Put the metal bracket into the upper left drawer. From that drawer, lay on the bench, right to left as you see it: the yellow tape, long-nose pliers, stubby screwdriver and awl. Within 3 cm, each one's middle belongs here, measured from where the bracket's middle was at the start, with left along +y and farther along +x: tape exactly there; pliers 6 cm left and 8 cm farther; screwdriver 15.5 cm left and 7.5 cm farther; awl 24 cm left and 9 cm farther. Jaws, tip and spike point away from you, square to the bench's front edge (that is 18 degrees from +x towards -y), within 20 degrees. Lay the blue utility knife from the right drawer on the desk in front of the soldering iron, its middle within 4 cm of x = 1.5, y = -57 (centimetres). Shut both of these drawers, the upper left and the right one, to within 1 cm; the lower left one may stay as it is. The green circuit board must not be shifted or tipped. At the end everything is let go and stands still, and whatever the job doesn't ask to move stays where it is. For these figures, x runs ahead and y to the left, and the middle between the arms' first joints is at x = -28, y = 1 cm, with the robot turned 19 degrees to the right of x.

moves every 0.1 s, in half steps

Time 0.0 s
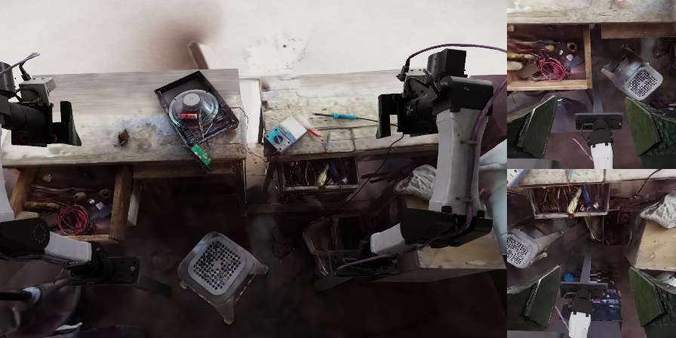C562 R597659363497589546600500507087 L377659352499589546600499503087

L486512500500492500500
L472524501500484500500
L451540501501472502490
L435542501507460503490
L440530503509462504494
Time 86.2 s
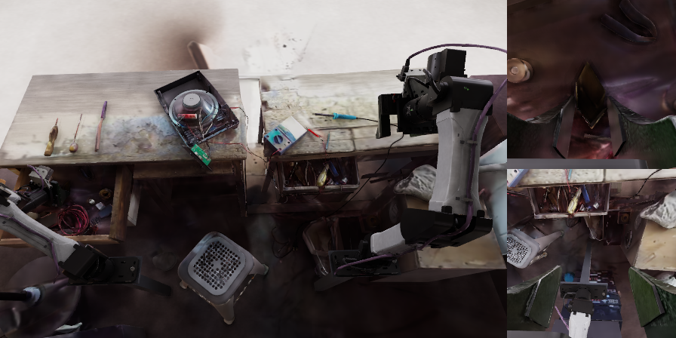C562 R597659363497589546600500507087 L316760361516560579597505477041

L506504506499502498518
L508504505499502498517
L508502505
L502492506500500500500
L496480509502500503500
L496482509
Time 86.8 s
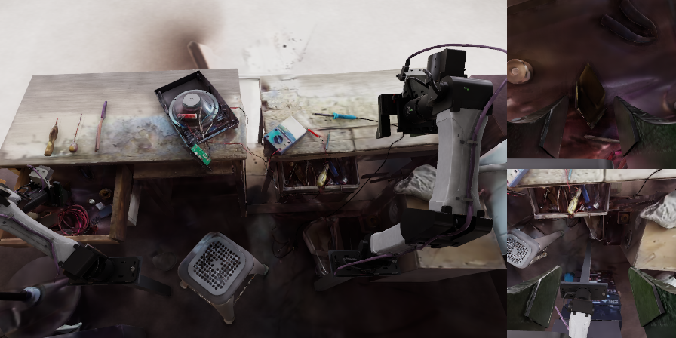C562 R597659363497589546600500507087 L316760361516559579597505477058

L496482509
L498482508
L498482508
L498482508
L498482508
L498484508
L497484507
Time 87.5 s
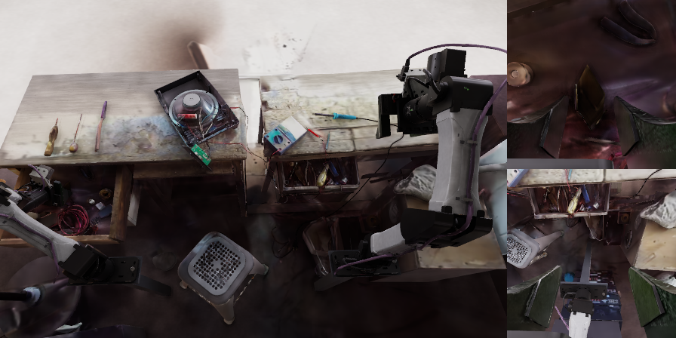C562 R597659363497589546600500507087 L316760362516559579597505476058

L496484505
L495488503
L497494499
L501502497
L502504499
L502504499
L501504497
L501504497
L502504499
L501504497
L501502497
L502504499
L501484494
L502464492498500497500
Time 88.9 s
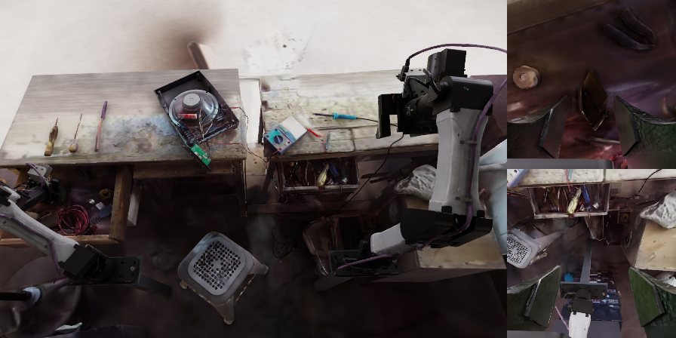C562 R597659363497589546600500507087 L315757363515559580597507476058

L512432485497500495508
L522406479493500493508
L554424480491500489505
L583458478487498487500
L593498479482496483500
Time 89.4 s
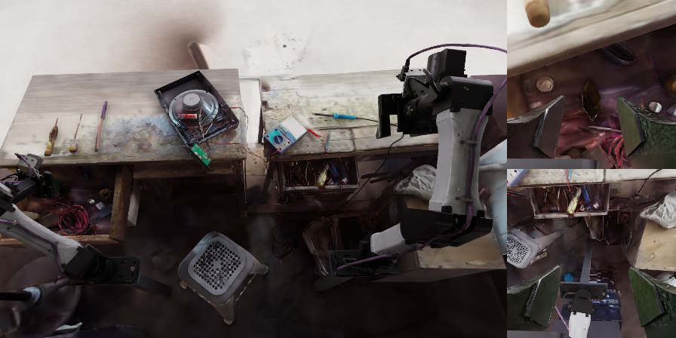C562 R597659363497589546600500507087 L321740363515558580597508476066

L600516481479496482500
L587512487481492489500
L581504489483490492500
L575498495486490497500
L570498498487490499500
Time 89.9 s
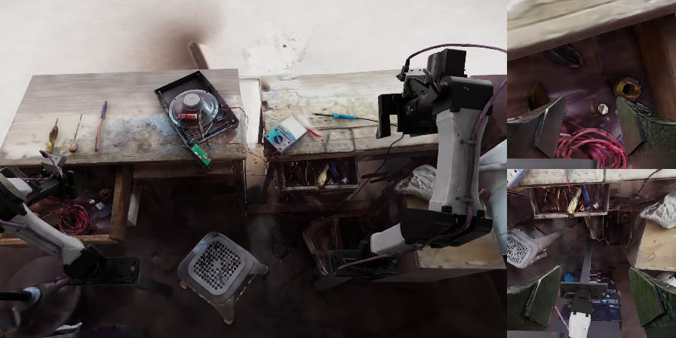C562 R597659363497589546600500507087 L342742361521565573597496475066

L568500499488488500500
L564506500490488499500
L554508499491488501500
L539510499491488501500
L520506502495488503500
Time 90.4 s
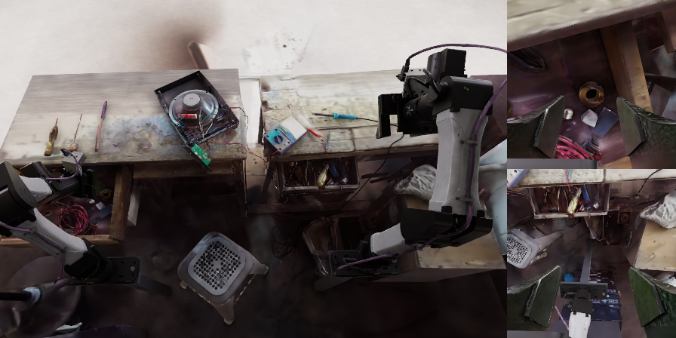C562 R597659363497589546600500507087 L357742360523569569597492477066

L504514502498488504500
L494522502499490506500
L490528499499492506500
L493532500498494504500
L497538495497496502500
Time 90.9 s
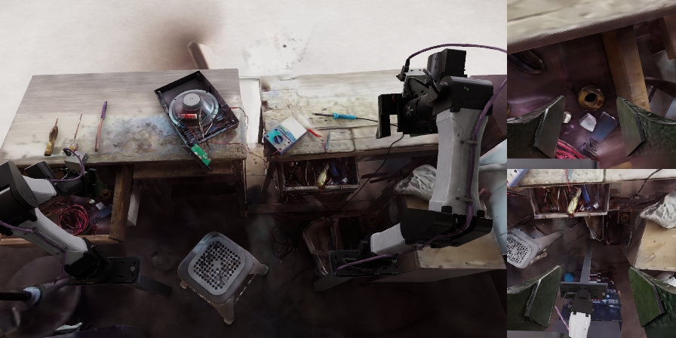C562 R597659363497589546600500507087 L358743362519568571598494479066

L499538491494496502500
L499538491494496502500
L498538494494496502500
L499540491494496502500
L499534491494496502500
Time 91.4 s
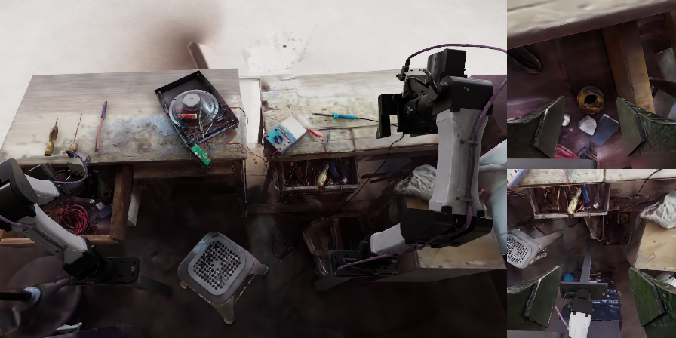C562 R597659363497589546600500507087 L358747362519568571598494480066

L498528489494496502500
L497524492496496500500
L498524489494496502500
L500524488493498500500
L500526488493498500500
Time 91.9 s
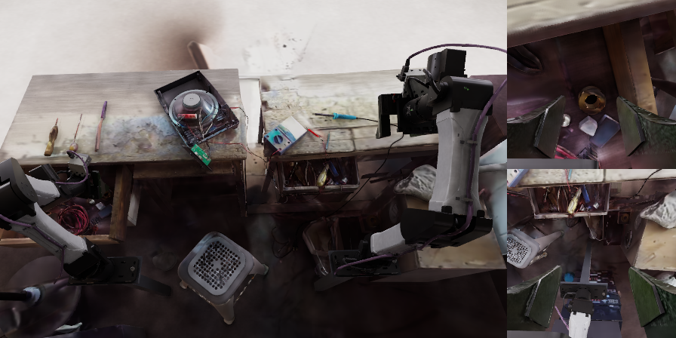C562 R597659363497589546600500507087 L358748362519568571598494480066

L501522490494498499500
L498512494
L496504498
hold
hold
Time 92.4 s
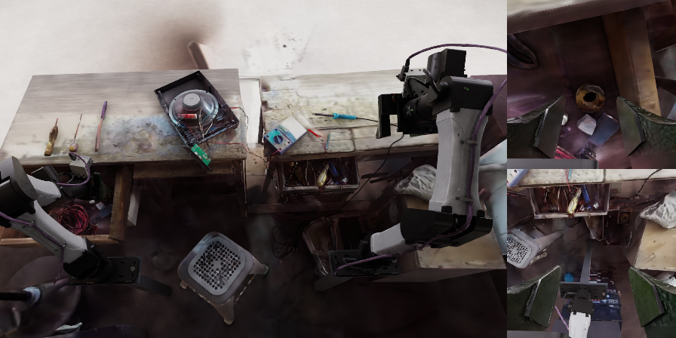C562 R597659363497589546600500507087 L358750361518570570598493481066

hold
hold
L501502502500508500500
L502504503500514500500
L503508505500522500500
L504510507502528499500
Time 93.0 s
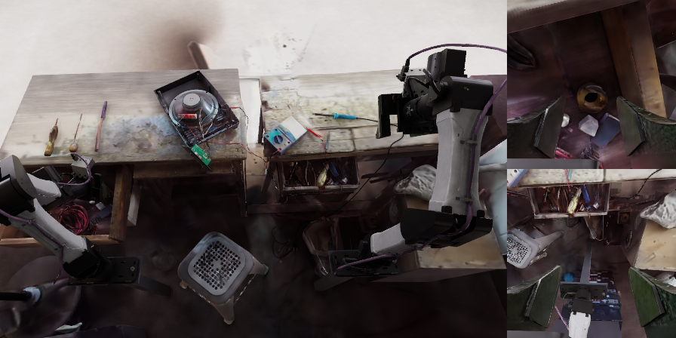C562 R597659363497589546600500507087 L357752361520570568597495476066

L508512505502526496500
L511516498501518494500
L511510495500512493500
L509502499501508494500
L506494501503508493500
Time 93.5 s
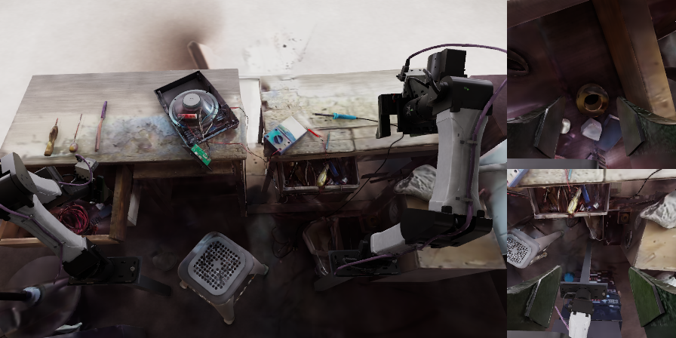C562 R597659363497589546600500507087 L358755361525571566595495470066

L504494502503506493500
L504494502503506493500
L506494501503504493500
L507508500501504494500
L508522497500504496500
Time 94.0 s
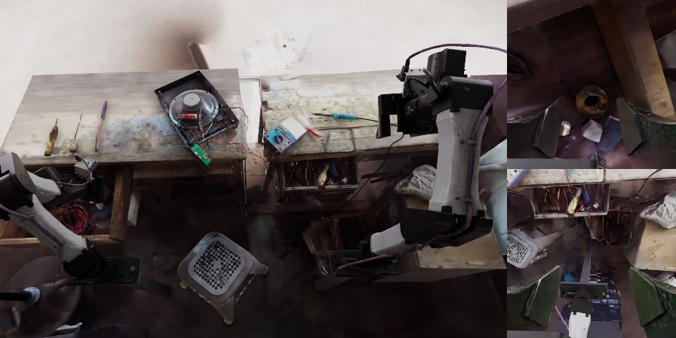C562 R597659363497589546600500507087 L359755361527570566594493468066

L506526498
L501522502
L495514510
L491510513507500503500
L491510515508500505492
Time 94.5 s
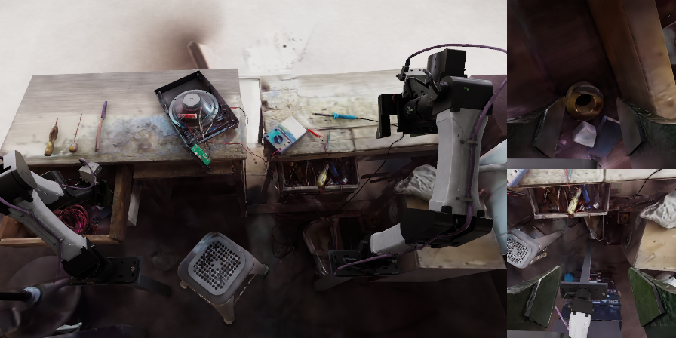C562 R597659363497589546600500507087 L360761359530571563594489467066

L491506515508500505492
L491502515508500505460
L491498513508500505460
L493498512505500504460
L493498512505500504460
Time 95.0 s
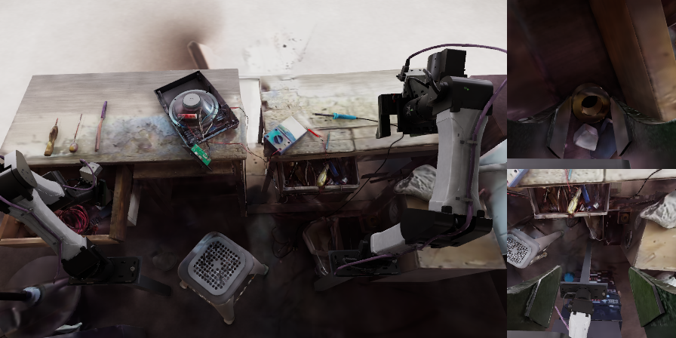C562 R597659363497589546600500507087 L360762359530571564594490467049

L493498512505500504460
L491492513505500504490
L491486513505500504490
L492488510
L495488508
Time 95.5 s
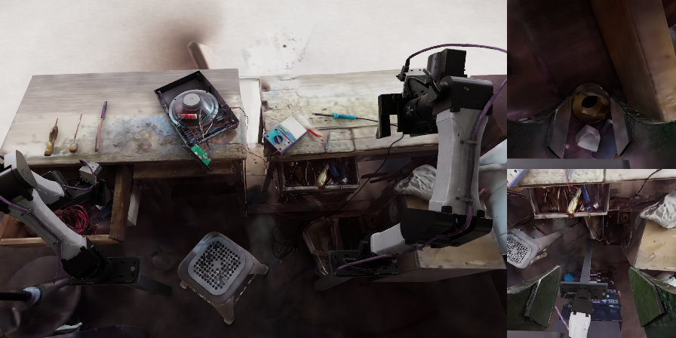C562 R597659363497589546600500507087 L360761360530570565594490467049

L494490506
L494490506
L494490506
L494490506
L494490506
L494490506
L494490506
L494490506
L496490505
L496492505
L498494504
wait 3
L498478501
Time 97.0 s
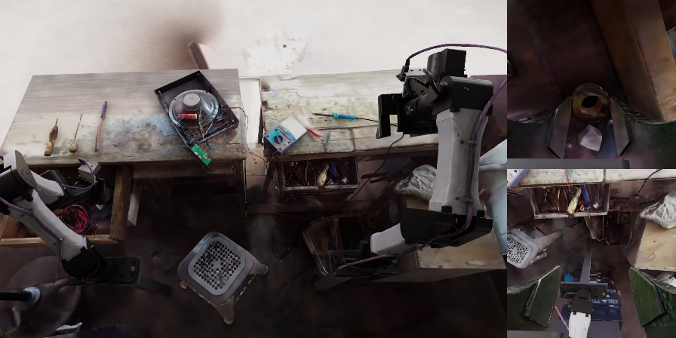C562 R597659363497589546600500507087 L359760361529570566594492467049

L498454501
L497412499
L500388493495500496490
L505376485488500493490
L511378476484498489490
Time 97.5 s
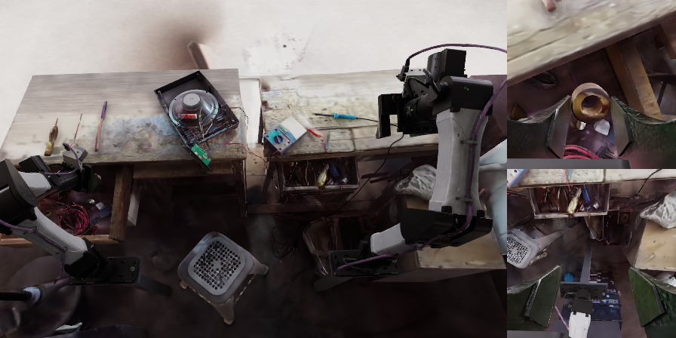C562 R597659363497589546600500507087 L355736366525566571594501466049

L523394473476498485490
L532408472472498482490
L544442495470498483490
L553468516470498483490
L550498515471496485490
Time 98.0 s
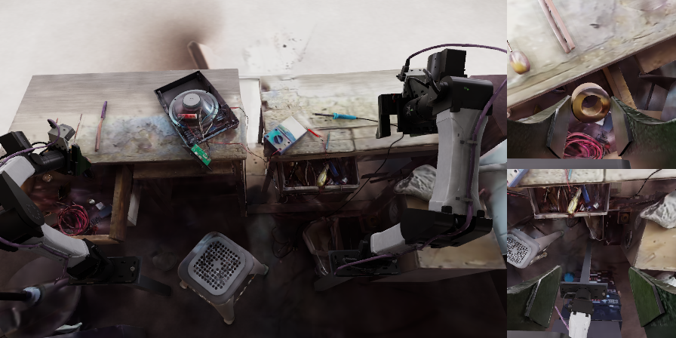C562 R597659363497589546600500507087 L358715371527567569593499464049

L543516527475494487490
L536534538476490489490
L537544557477490491490
L529540546481490493490
L522534553486490497490
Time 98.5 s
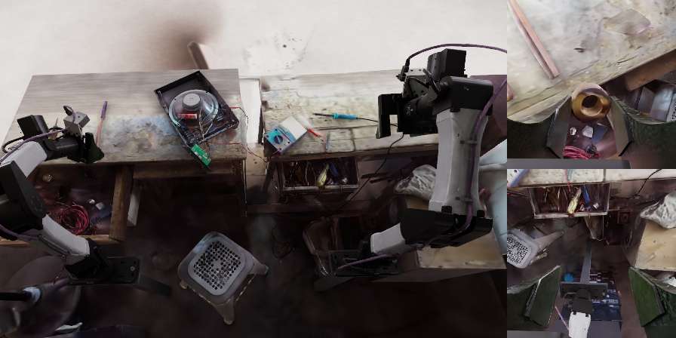C562 R597659363497589546600500507087 L366715380531570564593492463049

L518530565490488499490
L522530583491490501490
L521532567491492501490
L520534565491490501490
L518534569491490501490
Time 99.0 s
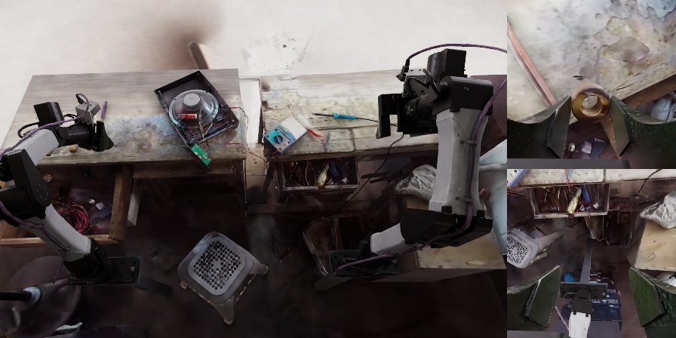C562 R597659363497589546600500507087 L371716393530571563593492464049

L523536585491490501490
L521536567493492500490
L520536558491490501490
L517538553491490501490
L508536542491490501490
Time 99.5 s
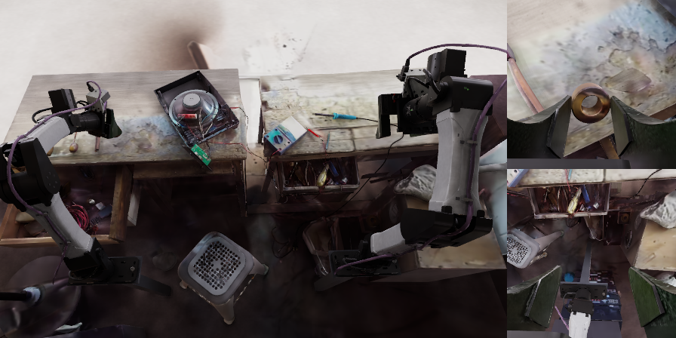C562 R597659363497589546600500507087 L376716406530571564593493464049

L508538523490492499490
L502540506488492500490
L498538504488492500490
L498538504488492500490
L499540503488492500490
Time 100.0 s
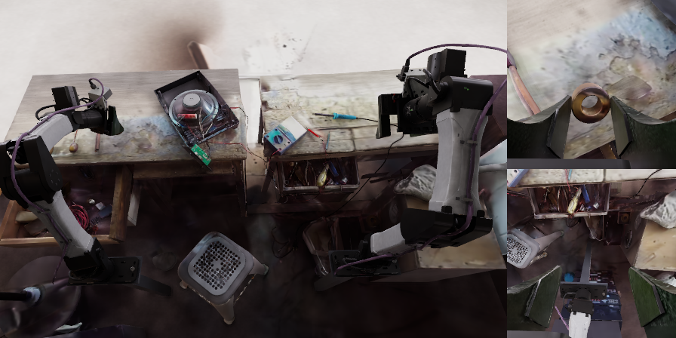C562 R597659363497589546600500507087 L376718408529571564594492466049

L500556500486494500490
L503560501487496499490
L502554503489498498490
L500532504494500499490
L499520510497500499490
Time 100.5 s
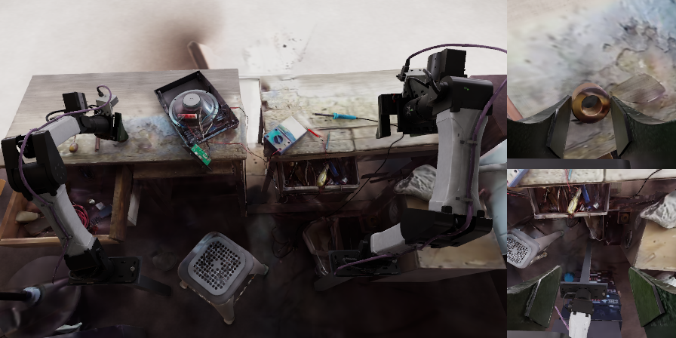C562 R597659363497589546600500507087 L376728407529576558594488469049

L499514510
L500516507498500501490
L502512503497500499522
L500504504500500500522
L500496504503502501520
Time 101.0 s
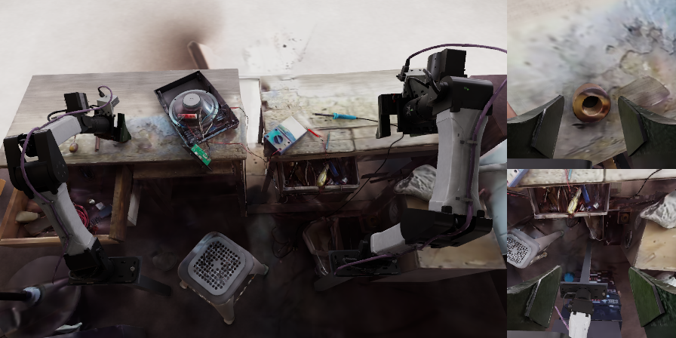C562 R597659363497589546600500507087 L376730408528577557594488469070

L501496502
L502486503
L502476506506502501500
L502476506506502501500
L501480502
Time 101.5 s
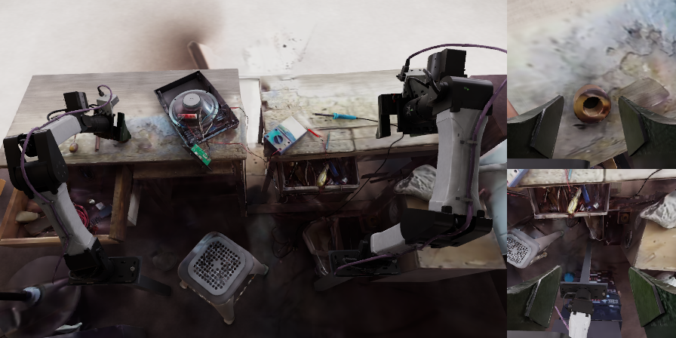C562 R597659363497589546600500507087 L376729408528576558594488469070

L501480502
L501480502
L501480502
L501480502
L501480502
L501482502
L503482501
L503482501
L503486501
L502494499
hold
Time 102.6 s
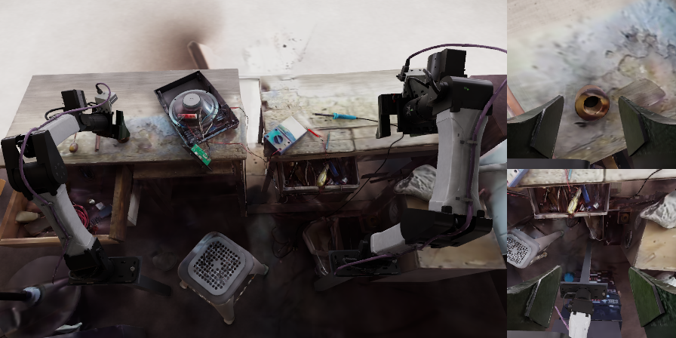C562 R597659363497589546600500507087 L376727409528575560594490469070

L503504498
L503504498
L503504498
L503504498
L502504499
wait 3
L499480503506500501500
L499456503511500502500
L499412506519500504500
L497374507529498508500
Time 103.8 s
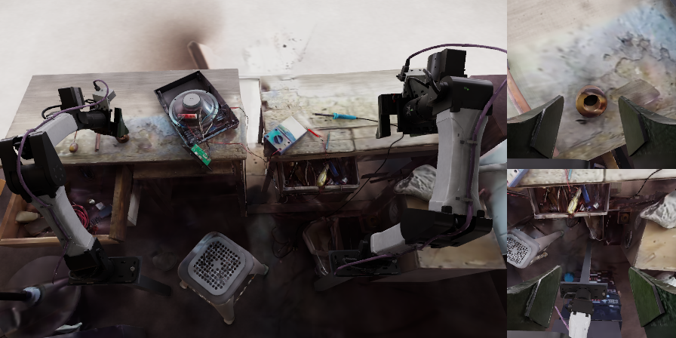C562 R597659363497589546600500507087 L376719410527572563594493468070

L494390475525496505493
L490426443515492505493
L488476441506492501500
L483508440500490500491
L474520433498488501491
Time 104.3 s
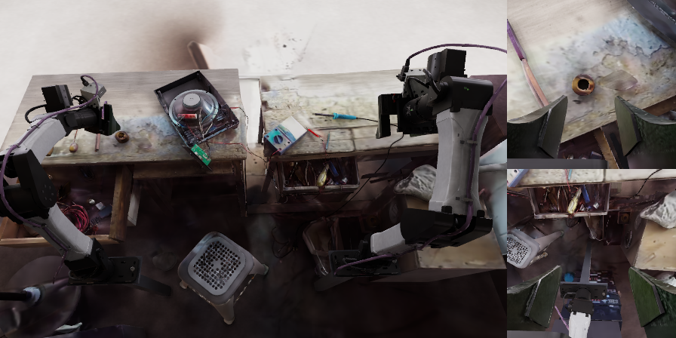C562 R597659363497589546600500507087 L377706400526568569595497468058

L467520419498484501494
L468506442502486503500
L467500448505486504490
L468504442503486505490
L465516423500484504494
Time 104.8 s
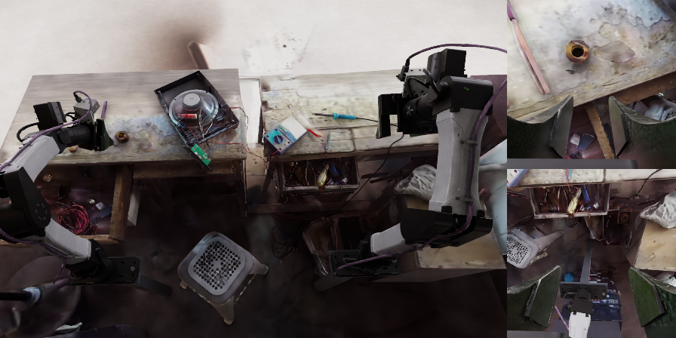C562 R597659363497589546600500507087 L375708385522570568596495473045

L467512441500486504500
L467512441502486506491
L467516433499484506491
L465522416498484504494
L466516436498486504500
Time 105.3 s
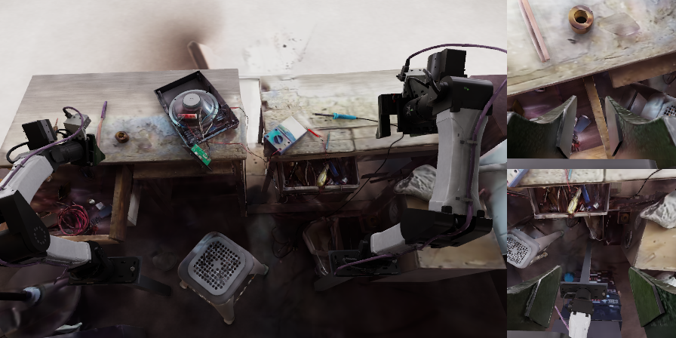C562 R597659363497589546600500507087 L372708371517570569598496480036

L465522434496486505492
L467532426492486503492
L465542408488484500495
L472534430490488499500
L471536433492490498495
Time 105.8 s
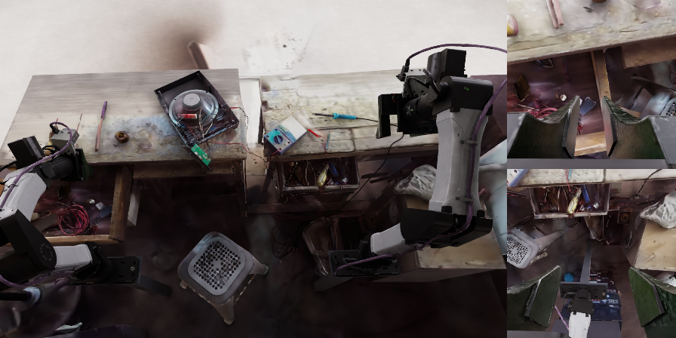C562 R597659363497589546600500507087 L366710360509571569599498488029

L469540429492490498495
L461548413489488498500
L474538433491492496500
L475538435492494495495
L473542432492494495495
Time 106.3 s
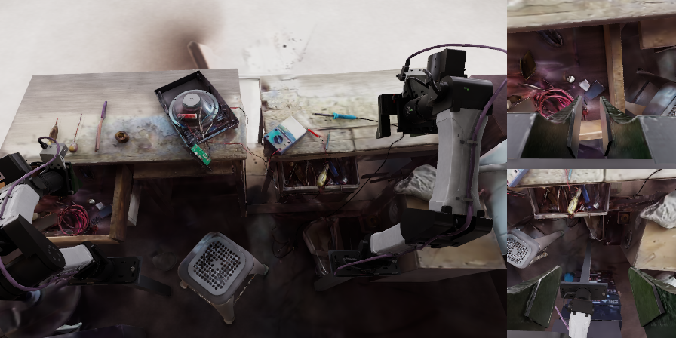C562 R597659363497589546600500507087 L357715347503574567600499496021

L464550418491490496500
L478542436492494495500
L482540438492494495495
L479542433492494495495
L470550420491490494500
